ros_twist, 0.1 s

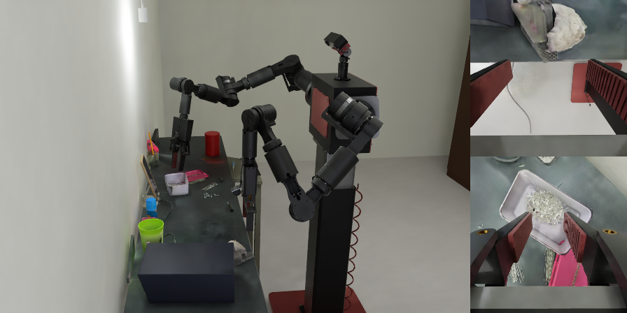R 617 -110 109, 16 16 -97, 64 -76 -2, 41. L 376 471 121, 1 2 -100, -1 -100 -2, 86. Camera 548 1776 839, -9 -93 -34, -100 10 0

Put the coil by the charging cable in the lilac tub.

right_twist: {linear: {x: -0.123, y: -0.163, z: 0.118}, angular: {x: -0.08, y: 0.03, z: 0.05}}
right_gripper: {position: 0.042}
left_twist: {linear: {x: 0.000, y: 0.000, z: 0.000}, angular: {x: 0.00, y: 0.00, z: 0.00}}
left_gripper: {position: 0.086}
